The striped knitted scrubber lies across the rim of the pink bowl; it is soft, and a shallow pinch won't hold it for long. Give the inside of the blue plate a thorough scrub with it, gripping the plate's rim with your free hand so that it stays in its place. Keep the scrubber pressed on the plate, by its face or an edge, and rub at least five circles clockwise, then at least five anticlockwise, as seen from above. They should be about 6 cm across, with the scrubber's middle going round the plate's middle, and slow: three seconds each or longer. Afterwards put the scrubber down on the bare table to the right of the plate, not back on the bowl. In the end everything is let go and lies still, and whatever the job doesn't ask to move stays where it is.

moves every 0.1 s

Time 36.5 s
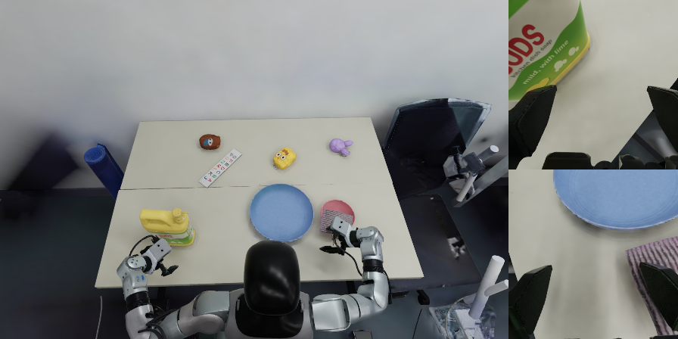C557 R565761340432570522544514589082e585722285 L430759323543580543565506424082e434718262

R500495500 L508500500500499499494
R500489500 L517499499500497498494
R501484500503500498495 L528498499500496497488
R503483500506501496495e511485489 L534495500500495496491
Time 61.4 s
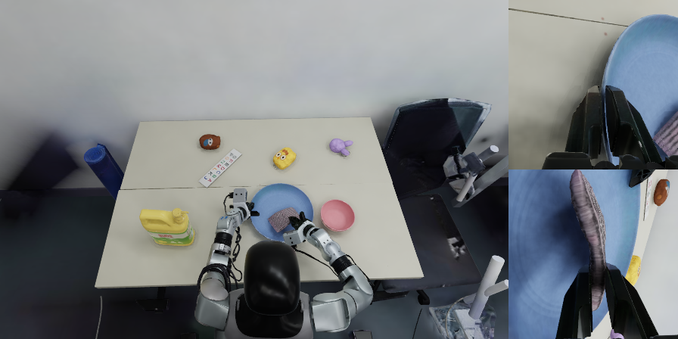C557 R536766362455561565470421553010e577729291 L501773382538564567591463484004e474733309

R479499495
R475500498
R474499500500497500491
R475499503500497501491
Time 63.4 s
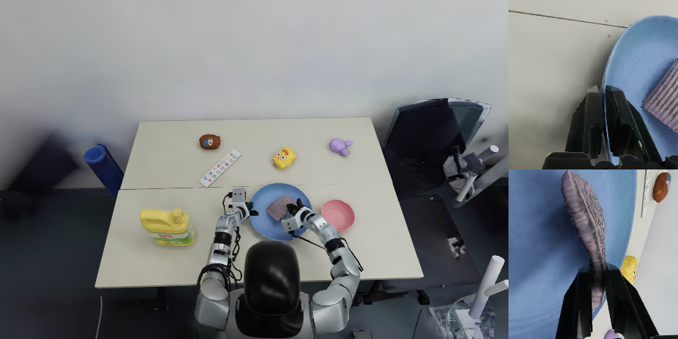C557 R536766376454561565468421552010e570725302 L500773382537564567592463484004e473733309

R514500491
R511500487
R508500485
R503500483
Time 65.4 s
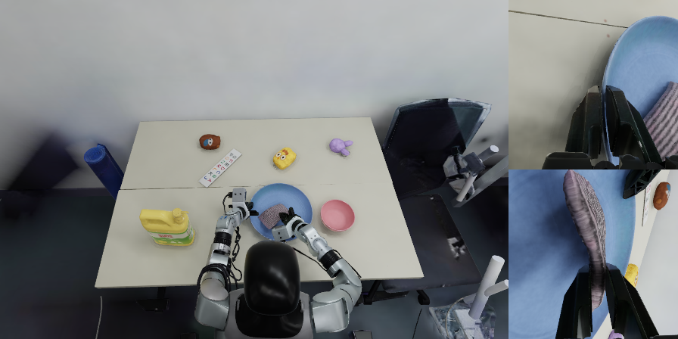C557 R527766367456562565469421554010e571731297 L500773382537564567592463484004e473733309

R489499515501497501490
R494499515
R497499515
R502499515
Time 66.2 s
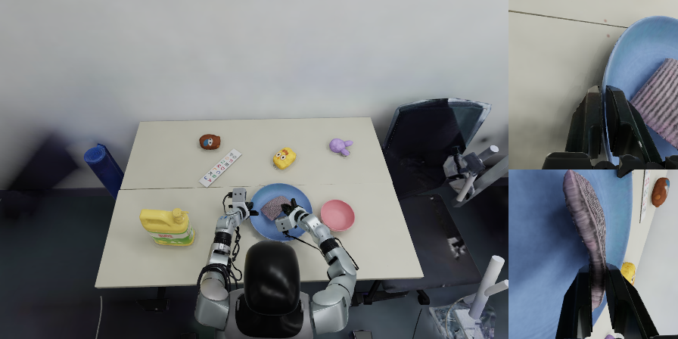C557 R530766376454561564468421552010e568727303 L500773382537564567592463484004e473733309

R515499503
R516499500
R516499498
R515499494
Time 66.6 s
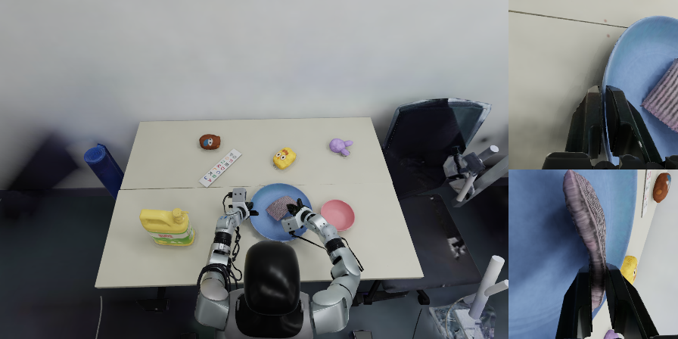C557 R536767375453561564468421551010e570725303 L500773382537564567592463484004e473733309

R513499491
R511500488
R508500486
R503500484
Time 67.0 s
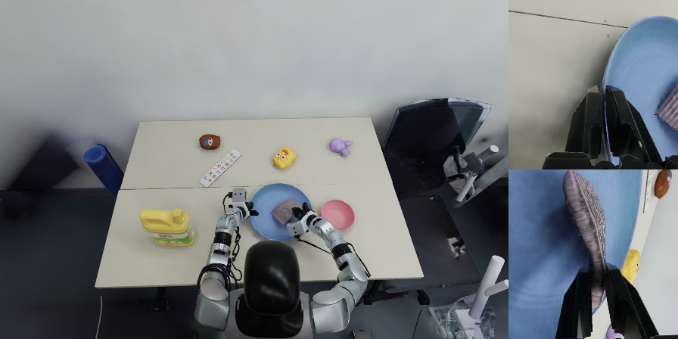C557 R540767372454560565468420551010e574725299 L500773382537564567592463484004e473733309

R500500482
R495499482
R491499481
R486499482
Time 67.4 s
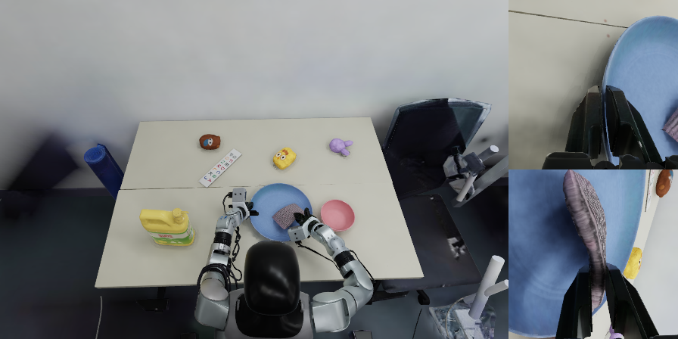C557 R541767366456560566469420552010e578727293 L500773382537564567592463484004e473733309

R483498483
R480498486
R477498488499497501490
R475498492499497502490
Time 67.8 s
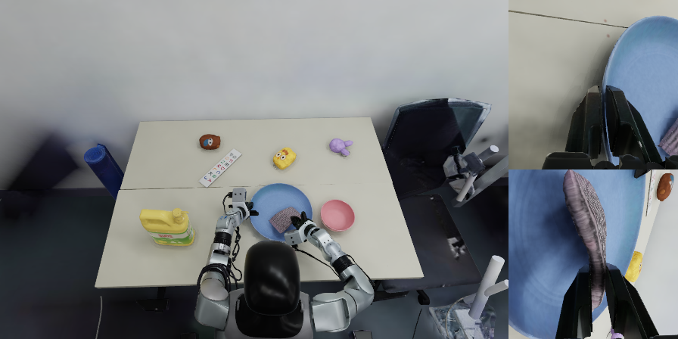C557 R538767363457562566469421553010e578728291 L500773382537564567592463484004e473733309

R472498493500497502490
R472498497500497502490
R472498499500497502490
R473498503500496502490
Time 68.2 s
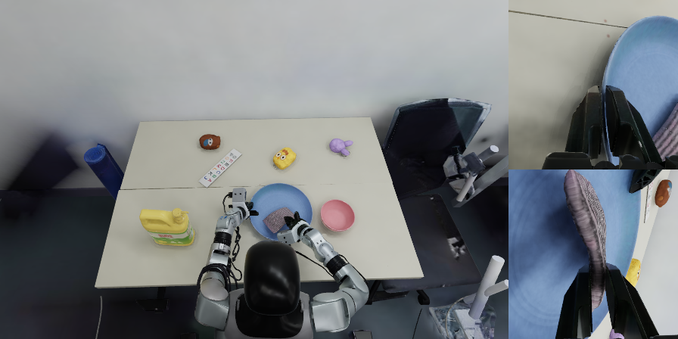C557 R531766363456562566469421554010e575730292 L500773382537564567592463484004e473733309

R476498507500497502490
R481498511
R483499513
R487499514
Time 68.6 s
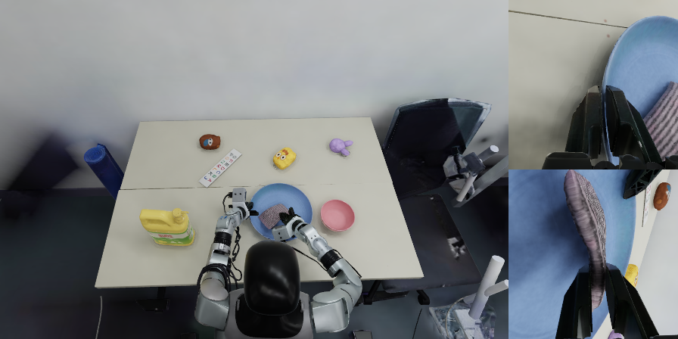C557 R527766367456562565469421553010e571730297 L500773382537564567592463484004e473733309

R489499515
R492499509
R494499509
R496498509
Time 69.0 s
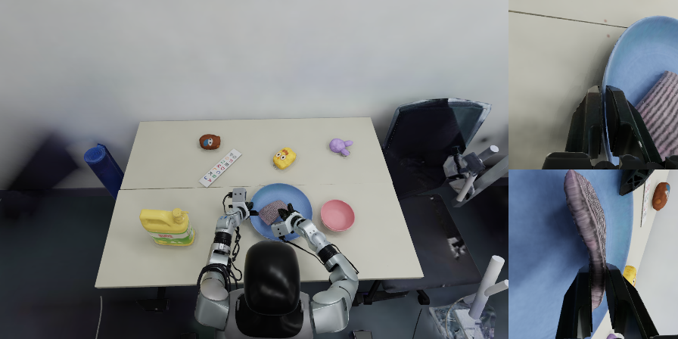C557 R527766371455562565468421553010e569729300 L500773382537564567592463484004e473733309

R497499509
R496499505
R497499505
R498499505
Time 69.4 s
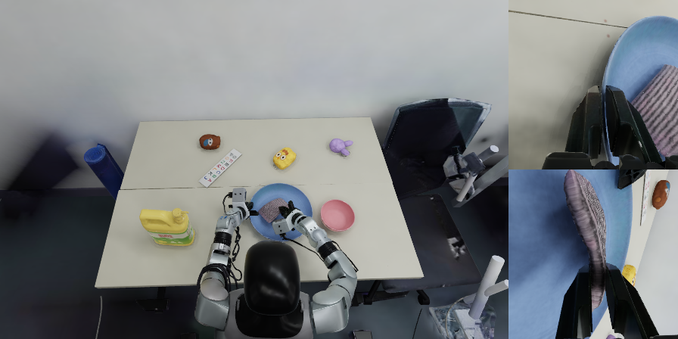C557 R528766373455561565468421553010e568728302 L500773382537564567592463484004e473733309

R499498506
R500499506
R499498505
R497498503
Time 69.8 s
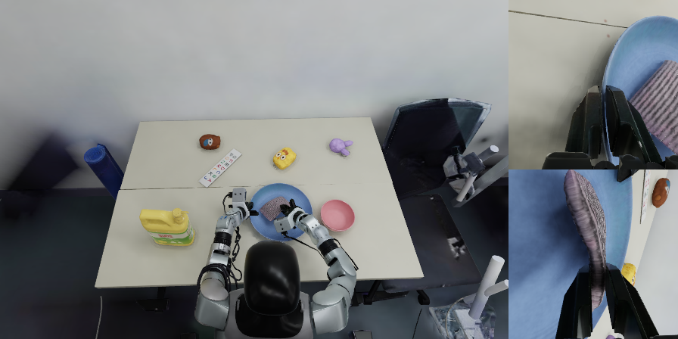C557 R529767375454561564468421552010e568727303 L500773382537564567592463484004e473733309

R496498501
R495498500
R495498501
R496498501
R496499500
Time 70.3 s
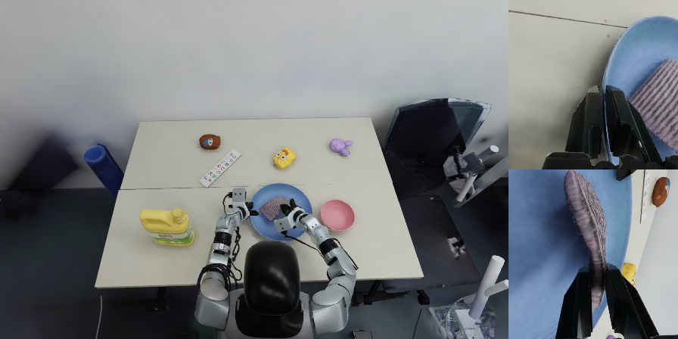C557 R529767375454561565469421553010e567727303 L500773382537564567592463484004e473733309

R497499499
R497499500
R497499499
R497499499
R498499499
R498499499
R498499500
hold
R504499502
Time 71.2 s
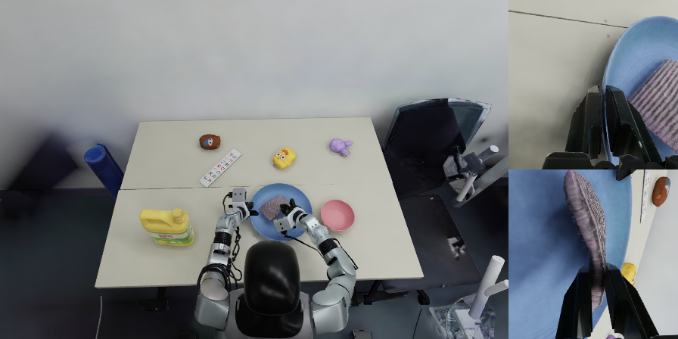C557 R529767375454561565469421553010e567727303 L500773382537564567592463484004e473733309

R510500505
R516500505
R521500505
R524500502
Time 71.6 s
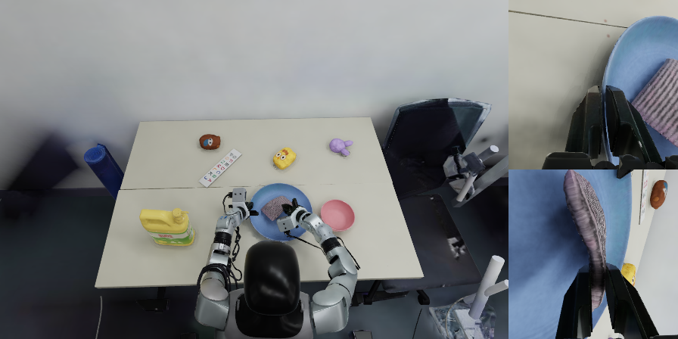C557 R531766376451560563468421552010e569726304 L500773382537564567592463484004e473733309

R525501500500502498490
R524501496501503498490
R522501493
R519500490
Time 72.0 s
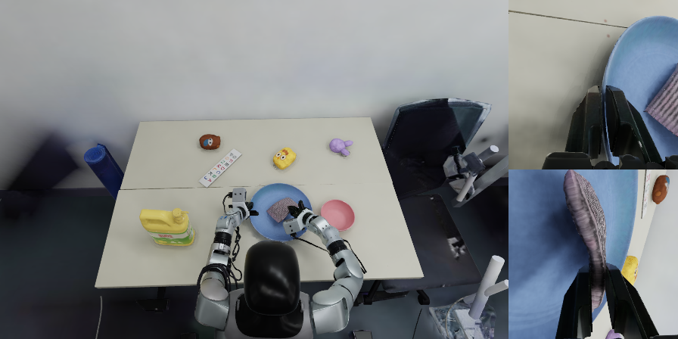C557 R536767374452560564468420551010e572725301 L500773382537564567592463484004e473733309

R516500488
R512500486
R508500485
R504500485
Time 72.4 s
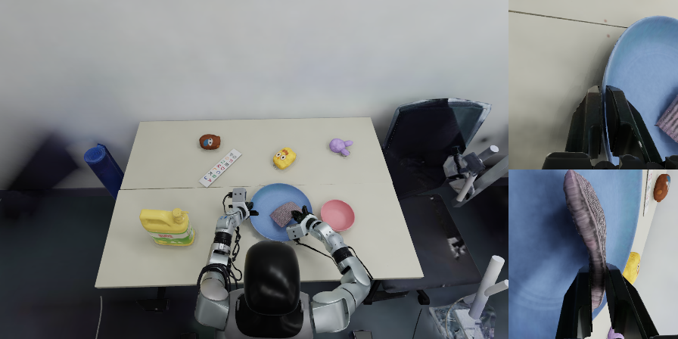C557 R539767368453560565469420552010e576726296 L500773382537564567592463484004e473733309

R501500484
R496499485
R493499486
R490499489
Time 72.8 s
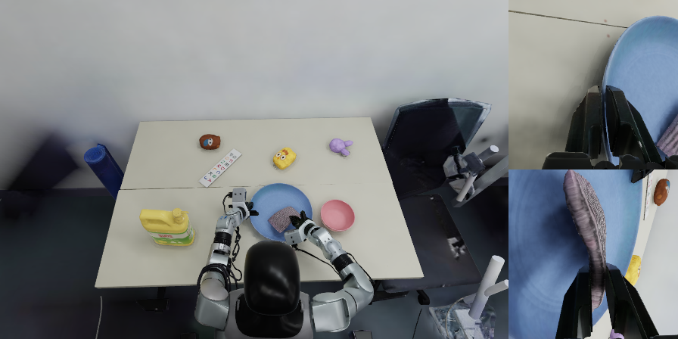C557 R537767363454560565469420552010e578727292 L500773382537564567592463484004e473733309

R489499492
R486499495
R484498497
R483499501
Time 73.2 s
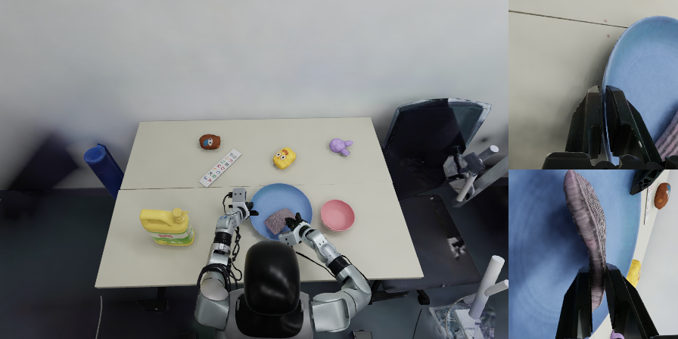C557 R532766361454561565469421553010e576730291 L500773382537564567592463484004e473733309

R483498504
R485499508
R489499511
R491500514
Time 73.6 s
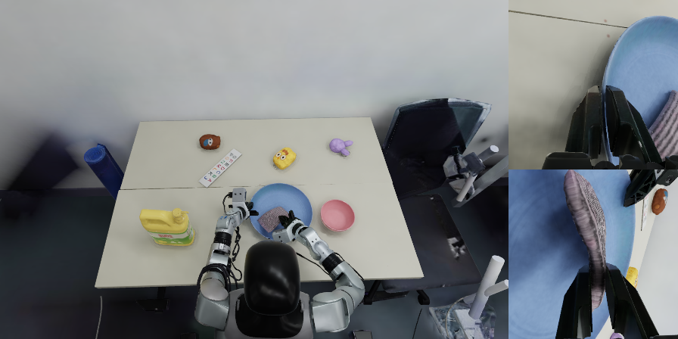C557 R526766364454561564469421553010e572731295 L500773382537564567592463484004e473733309

R493500516
R496501517
R498502517
R502502517
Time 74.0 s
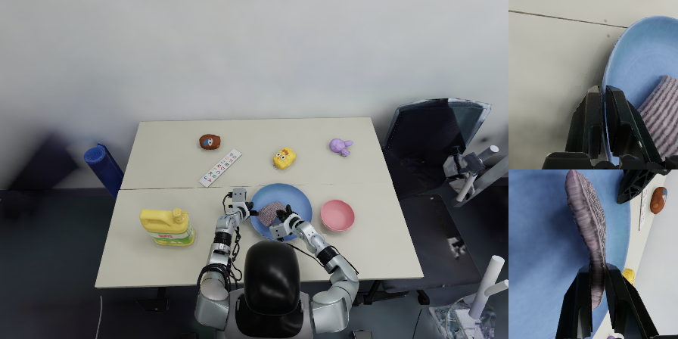C557 R525766369454561564468421552010e569730299 L500773382537564567592463484004e473733309

R505502517
R510501517
R514502517
R517502513
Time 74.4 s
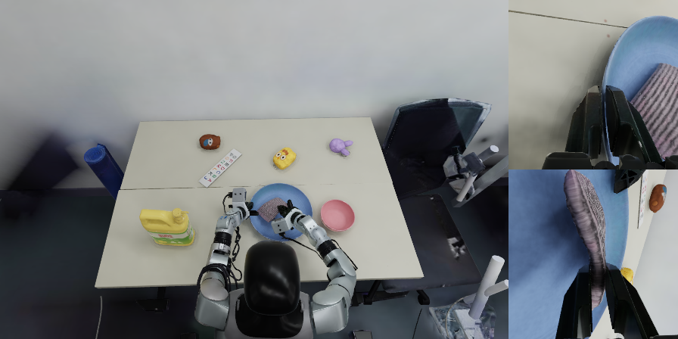C557 R526766374453560564468420551010e568727303 L500773382537564567592463484004e473733309

R519502511
R522502508
R526502506
R527502502
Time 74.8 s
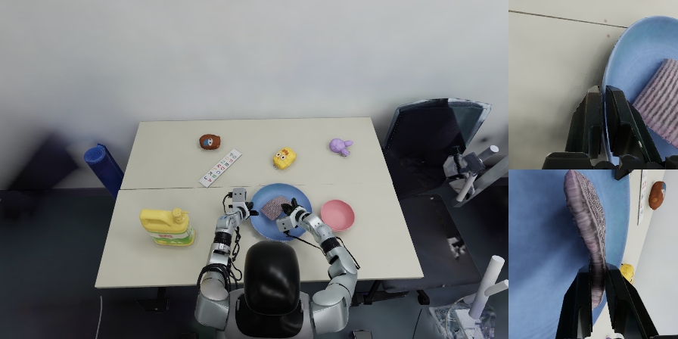C557 R531766376452560564468420551010e569726304 L500773382537564567592463484004e473733309

R526501500
R525501496
R523502492
R519502489
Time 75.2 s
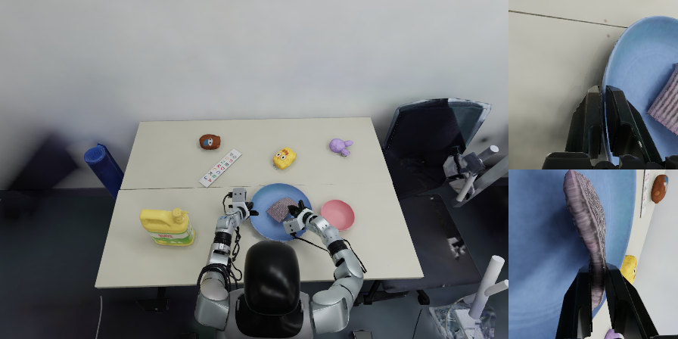C557 R537766374452560564468420551010e572725301 L500773382537564567592463484004e473733309

R516502487
R509500497
R503499507
R498500513
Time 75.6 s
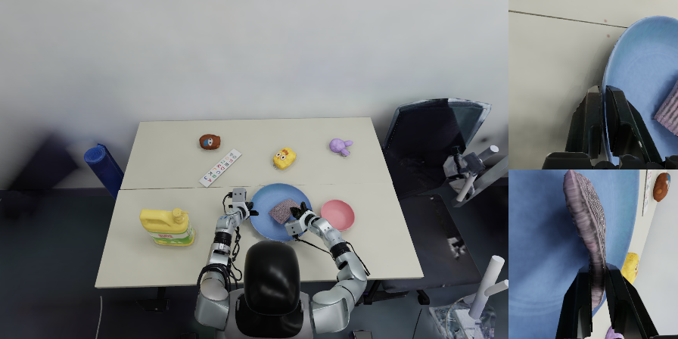C557 R538766373453561564468421552010e573725300 L500773382537564567592463484004e473733309

R494500514
R491501511
R488501509
R487501505
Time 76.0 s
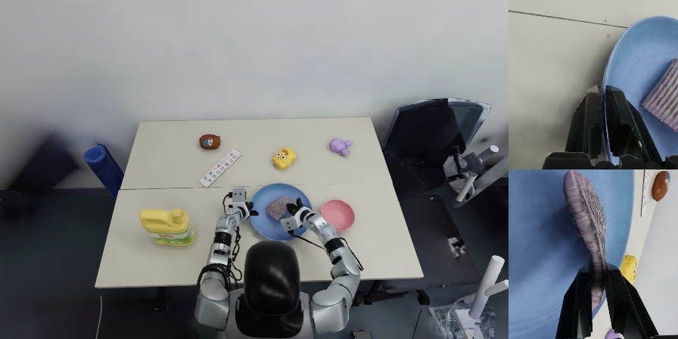C557 R534766376454561565469421552010e570725303 L500773382537564567592463484004e473733309

R485501502
R485501498
R483501494
R484501490
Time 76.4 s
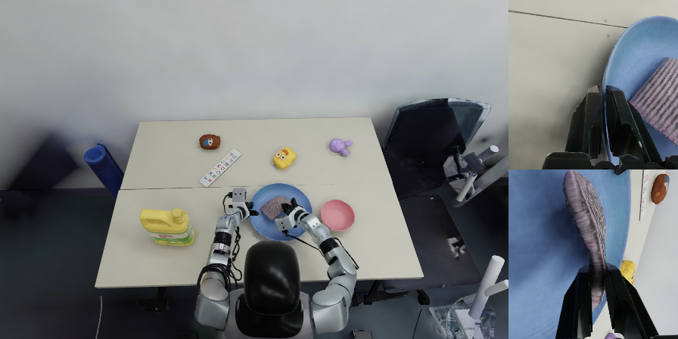C557 R530766376455561565469421552010e568726304 L500773382537564567592463484004e473733309

R486501488
R489501485
R491501483
R494501482
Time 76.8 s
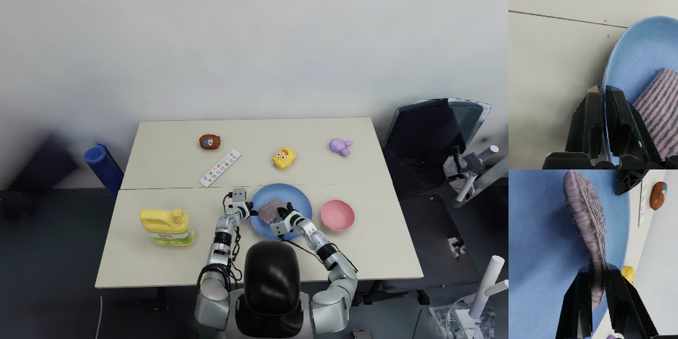C557 R526766372455560566470420552010e568729301 L500773382537564567592463484004e473733309

R498501482
R502501482
R505501482
R509501484
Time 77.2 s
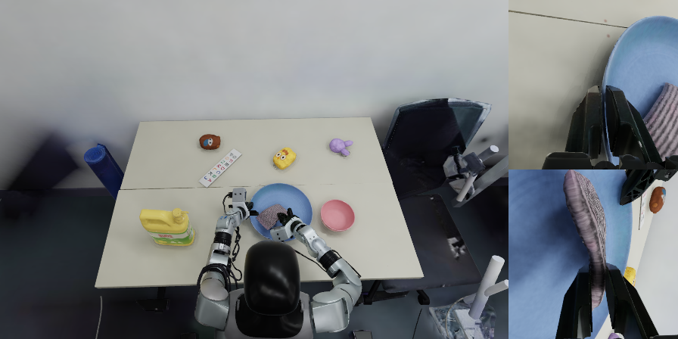C557 R526766365454560565470420552010e572731296 L500773382537564567592463484004e473733309

R512501486
R516502489
R518501492
R521501497
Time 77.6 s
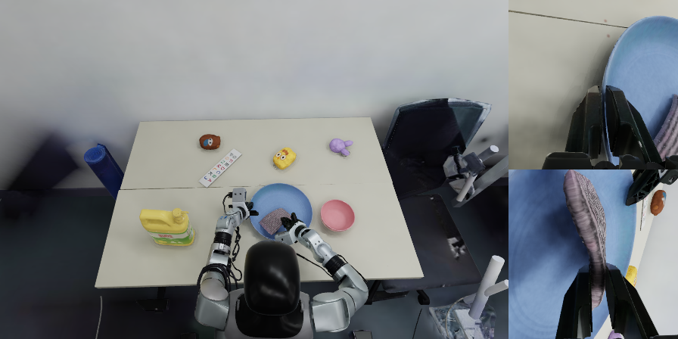C557 R529766361453560564468420551010e575730292 L500773382537564567592463484004e473733309

R522501500
R523501505
R524501508
R523501512
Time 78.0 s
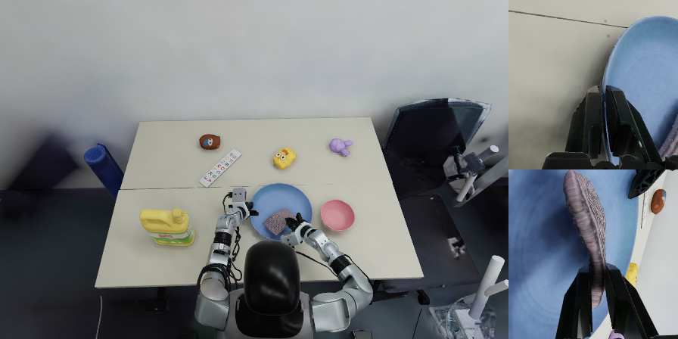C557 R534766361451560563468420551010e577728292 L500773382537564567592463484004e473733309

R523500515499503499490
R521500517499503499490
R519500518500503499490
R514500520500503499490
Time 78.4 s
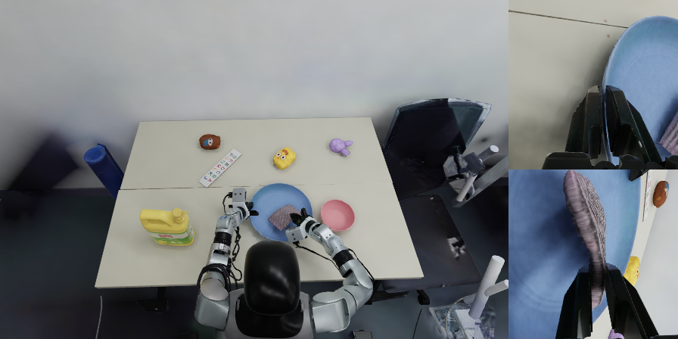C557 R538766366452561563468421552010e577726295 L500773382537564567592463484004e473733309

R509501520
R503501519
R501501518
R501501511
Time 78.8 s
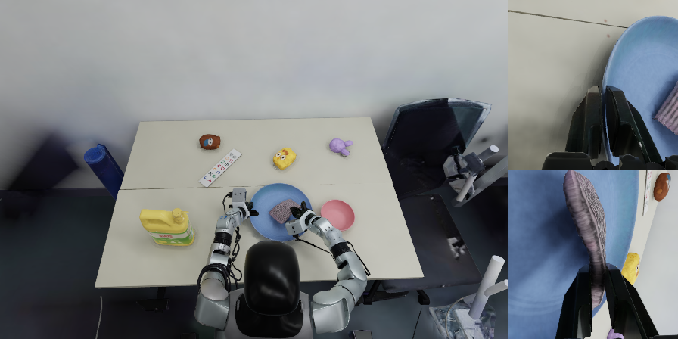C557 R538766372453561564469421553010e574725300 L500773382537564567592463484004e473733309

R500501509
R498500508
R496501509
R498500506
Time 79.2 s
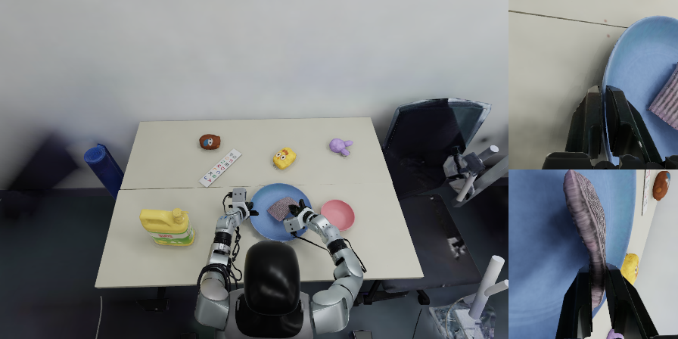C557 R537766375453561564469421553010e571725302 L500773382537564567592463484004e473733309

R498501505
R497501504
R495501505
R494500504
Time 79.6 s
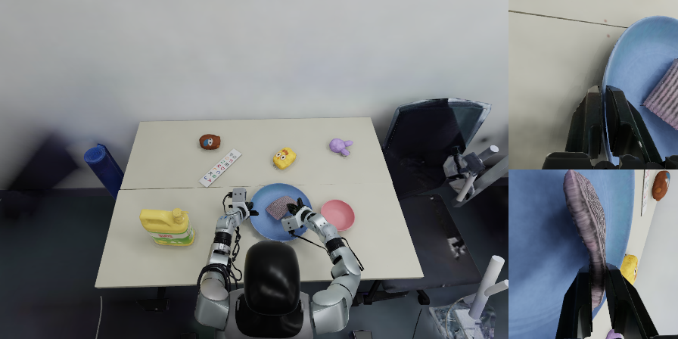C557 R535766376453561564470421553010e570725303 L500773382537564567592463484004e473733309

R495500503
R498500502
hold
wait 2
R494500501
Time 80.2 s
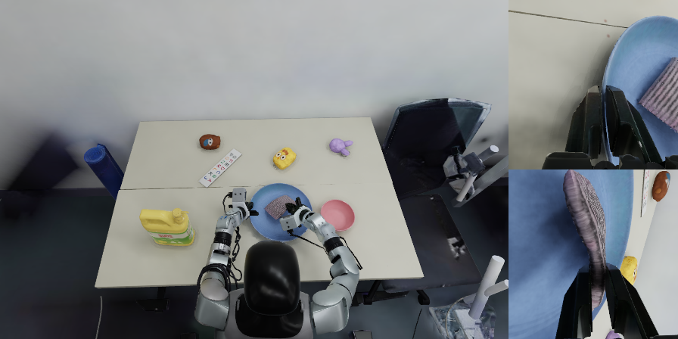C557 R534766377454561564469421553010e569725304 L500773382537564567592463484004e473733309

R489501500
R485501497
R483501494
R483500489
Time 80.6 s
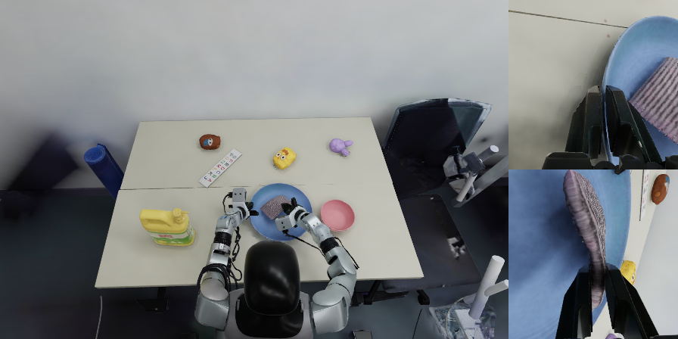C557 R530766376454561565469421553010e568726304 L500773382537564567592463484004e473733309

R485501487
R488500484
R491501483
R494501481
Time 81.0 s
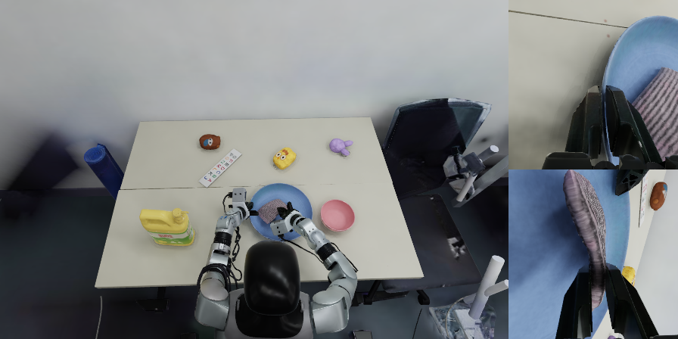C557 R526766371454560565470420553010e569729300 L500773382537564567592463484004e473733309

R498501481
R501501481
R505501482
R509501483
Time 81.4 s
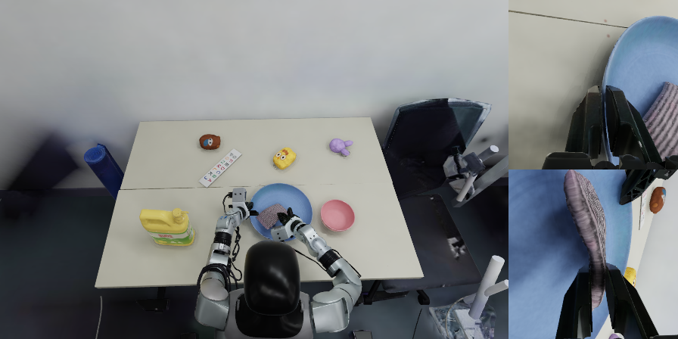C557 R526766366454560565470420552010e572730296 L500773382537564567592463484004e473733309

R512501485
R515501488
R518501491
R520501496
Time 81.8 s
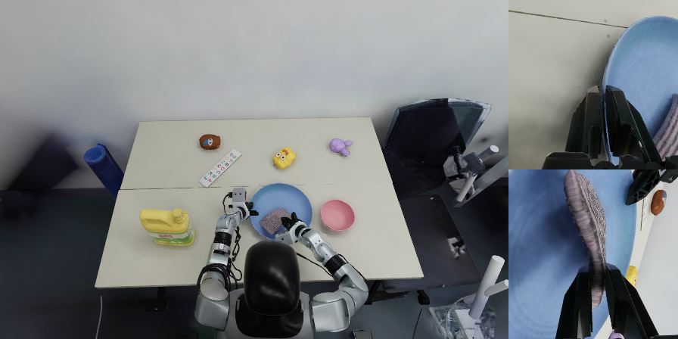C557 R529766362453560564469420552010e575730292 L500773382537564567592463484004e473733309

R521501499
R522501503
R524501507
R523501511
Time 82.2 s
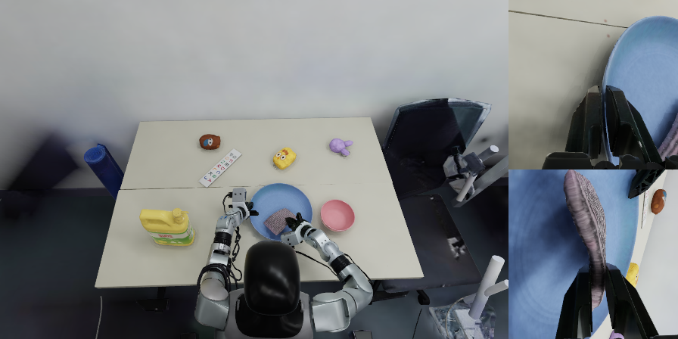C557 R533766361451560563468420551010e577728291 L500773382537564567592463484004e473733309

R523500514500503499490
R521500516500503498490
R518500518500503499490
R514500519500503499490
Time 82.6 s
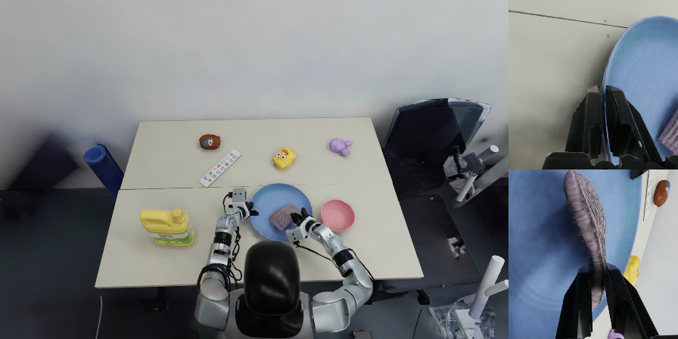C557 R539766367452561563468421552010e577726295 L500773382537564567592463484004e473733309

R508500519
R503500518
R500500517
R496501515
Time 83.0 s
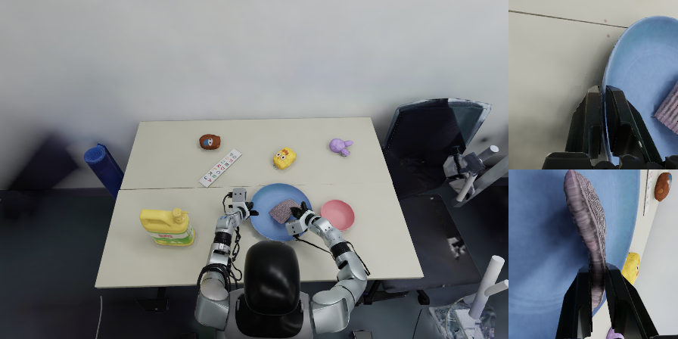C557 R538766373453561564468421553010e573725300 L500773382537564567592463484004e473733309

R493501513
R490501510
R488501508
R487501505
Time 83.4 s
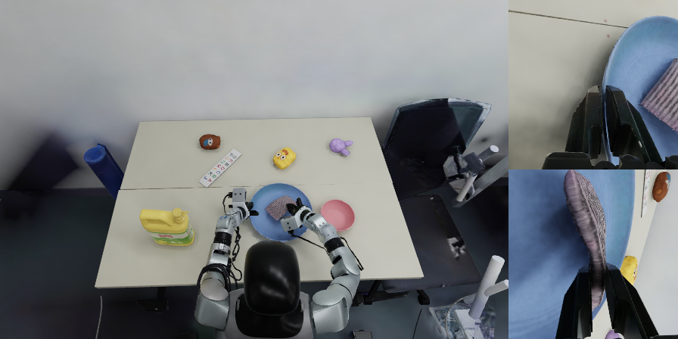C557 R534766376453561564469421552010e569725303 L500773382537564567592463484004e473733309

R485501502
R485500498
R483500494
R484500490
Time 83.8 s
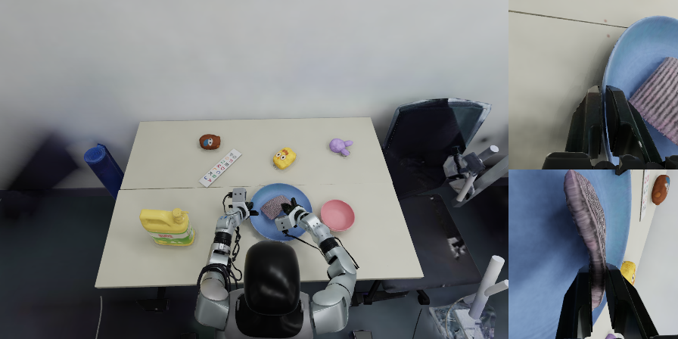C557 R529766376454561565469421553010e568726304 L500773382537564567592463484004e473733309

R486500487
R489500485
R490500483
R494500482
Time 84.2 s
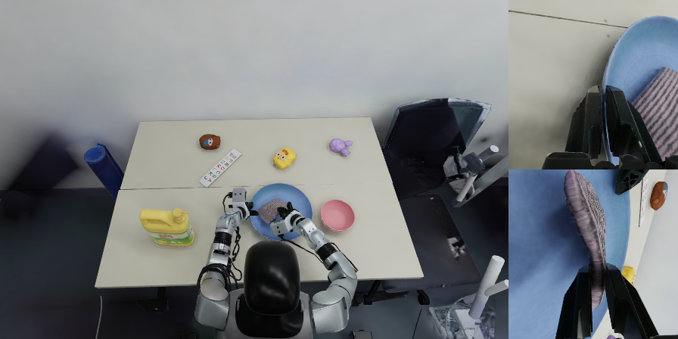C557 R526766372455561565470421553010e569729300 L500773382537564567592463484004e473733309

R498501481
R501501480
R504501481
R508501483
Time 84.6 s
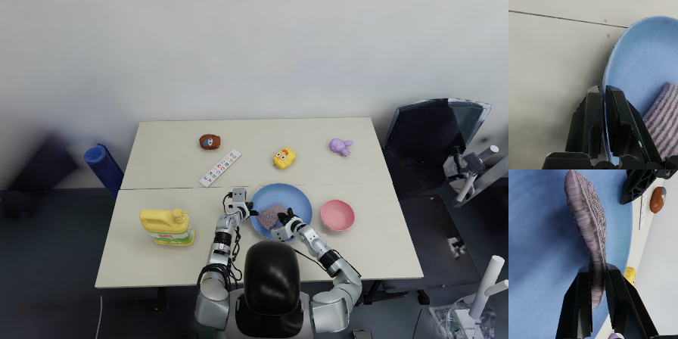C557 R526766366454560565470420552010e572730296 L500773382537564567592463484004e473733309

R511501485
R515501489
R518501491
R520501496
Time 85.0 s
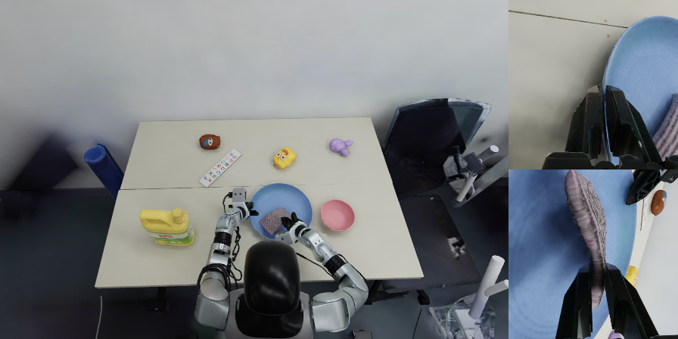C557 R530766362453560564468420551010e575730292 L500773382537564567592463484004e473733309

R521500499
R522501503
R524501507
R523500511
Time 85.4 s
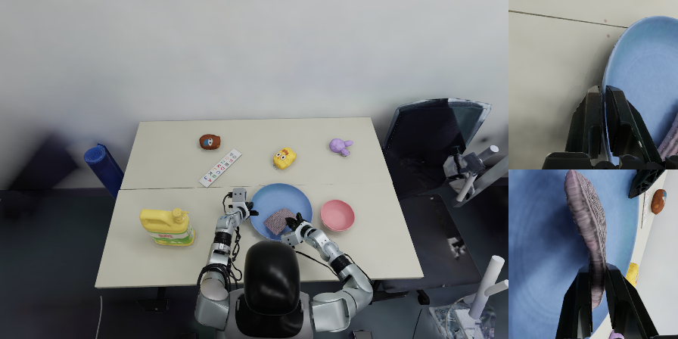C557 R534766362451560563468420551010e577728292 L500773382537564567592463484004e473733309

R523500514500503499490
R520500516500503499490
R518500518500503499490
R513500519500503499490
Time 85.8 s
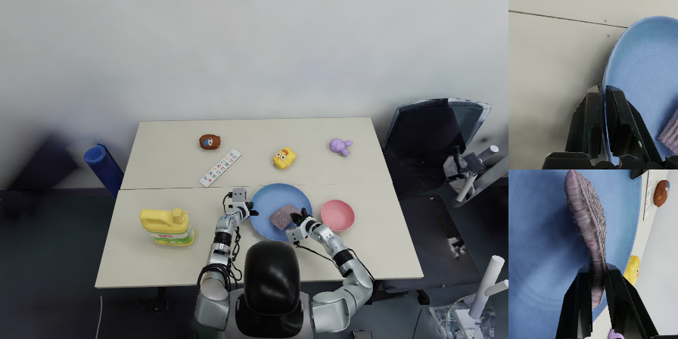C557 R539766367453561564468421552010e577726295 L500773382537564567592463484004e473733309

R508500519
R502500518
R500500517
R496500515
